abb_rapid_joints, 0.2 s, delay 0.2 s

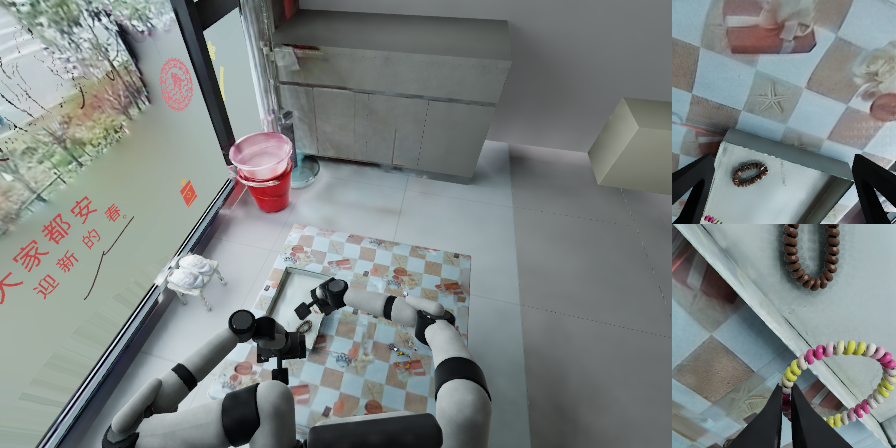R joints -53 7 -69 -74 -26 30 -72, 484 61 71, 3 3 -100, 88 47 4, 6. L joints -24 80 -32 -138 -36 -46 -77, 309 196 148, 2 4 -100, -2 100 4, 90. Camera -87 42 1148, 67 -3 -74, -9 -100 -3
T_ROB_R: MoveAbsJ [-53.0,6.9,-69.1,-74.2,-25.9,29.6,-71.7], vmax, fine, tool0;
T_ROB_R: g_MoveTo 5.6;
T_ROB_L: MoveAbsJ [-24.2,79.9,-31.6,-137.7,-35.9,-46.3,-77.0], vmax, fine, tool0;
T_ROB_L: g_MoveTo 89.6;

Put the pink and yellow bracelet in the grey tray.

T_ROB_R: MoveAbsJ [-48.4,-7.8,-64.6,-56.9,-32.2,28.1,-70.4], vmax, fine, tool0;
T_ROB_R: g_MoveTo 0.0;
T_ROB_L: g_MoveTo 89.4;
